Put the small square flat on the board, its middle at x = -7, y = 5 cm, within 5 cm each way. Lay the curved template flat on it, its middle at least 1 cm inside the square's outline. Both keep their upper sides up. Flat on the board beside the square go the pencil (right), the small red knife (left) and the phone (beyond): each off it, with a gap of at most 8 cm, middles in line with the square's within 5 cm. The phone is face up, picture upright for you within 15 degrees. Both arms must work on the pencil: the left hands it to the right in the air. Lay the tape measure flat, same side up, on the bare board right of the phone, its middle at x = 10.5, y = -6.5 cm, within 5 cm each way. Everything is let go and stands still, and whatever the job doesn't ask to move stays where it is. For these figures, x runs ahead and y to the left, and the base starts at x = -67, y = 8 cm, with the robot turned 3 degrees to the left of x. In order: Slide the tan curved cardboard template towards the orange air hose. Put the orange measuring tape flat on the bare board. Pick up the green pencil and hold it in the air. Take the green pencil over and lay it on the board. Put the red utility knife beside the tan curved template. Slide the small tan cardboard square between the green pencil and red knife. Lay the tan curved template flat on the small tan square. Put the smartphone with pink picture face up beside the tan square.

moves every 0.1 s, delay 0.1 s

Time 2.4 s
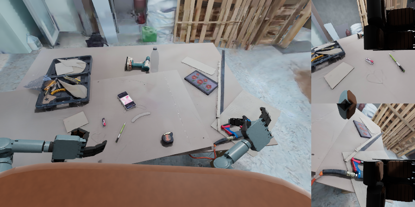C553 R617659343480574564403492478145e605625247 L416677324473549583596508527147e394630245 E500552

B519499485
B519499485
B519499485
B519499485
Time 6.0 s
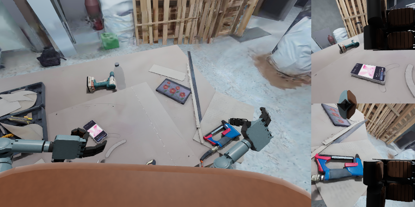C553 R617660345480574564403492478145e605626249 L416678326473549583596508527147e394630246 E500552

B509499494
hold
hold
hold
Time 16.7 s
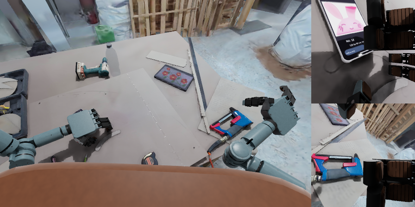C552 R615619346480574564403492478145e615620251 L438668333491599511562497578058e366579299 E500552

L500503500
L500503500
L500503500
L500500500
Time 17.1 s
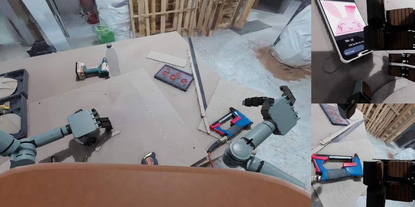C552 R615619346480574564403492478145e615620251 L438668334492599511562496578057e367579299 E500552

hold
hold
L500502500
L500502500
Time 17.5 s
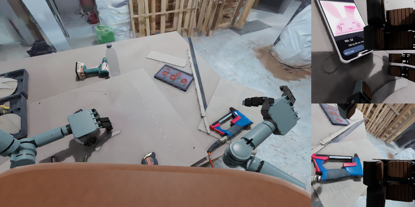C552 R615619346480574564403492478145e615620251 L438668334491599512562496578057e367579299 E500552

L504502495
L507501490500498500500
L506501492
L508501495499507499500
L509502497500514499500
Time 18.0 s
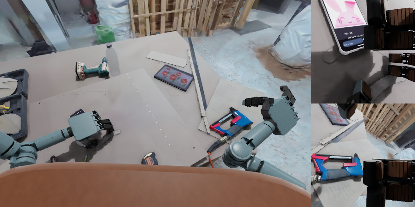C552 R615619346480574564403492478145e615620251 L441668330492599511564497577057e368579299 E500552

L509502497501515500500
L509501497501516501500
L509501496501516501500
L508502496501516501500
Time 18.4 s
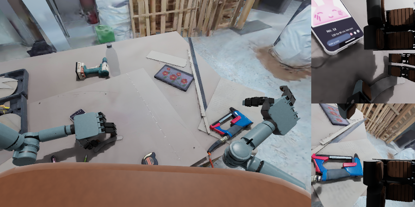C552 R615619346480574564403492478145e615620251 L445668328495599513581497559057e372579301 E500552

L508502496501516500500
L509501495501516500500
L509502493501516500500
L508502493501515500500
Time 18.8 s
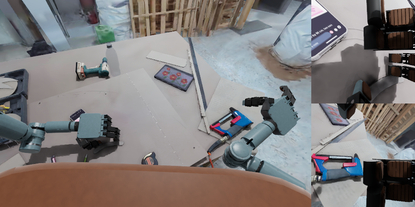C552 R615619346480574564403492478145e615620251 L448668325498599514593496537057e378581303 E500552

L505502490501508501500
L504502488
L502501491
L502500491
